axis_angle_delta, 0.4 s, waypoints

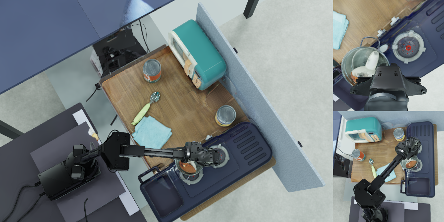R 363 -196 113, -1 1 -100, 80 -60 -2, 9. Camera 174 -282 1475, 12 21 -97, 88 -48 0

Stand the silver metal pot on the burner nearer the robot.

position: -0.7 -2.4 0.6; rotation: -0.12 -0.45 -0.89 1.5; gripper: 0.0
